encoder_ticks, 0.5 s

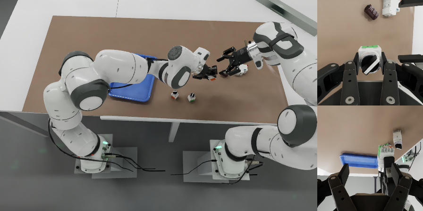R joints 3 -22 -11 -145 43 108 60, 392 -292 182, -3 70 -71, -100 -7 -2, 78. L joints -45 17 -23 -114 -22 170 -41, 351 -258 148, 15 -65 -74, -4 -76 65, 37. Camera -202 12 1022, 39 1 -92, 4 -100 0
2085,1792,1922,401,2536,3281,2736,78,1533,2245,1792,753,1798,3979,1576,37

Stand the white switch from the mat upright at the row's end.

2049,1860,1927,464,2395,3323,2789,78,1394,2251,1904,843,2078,3734,1475,0
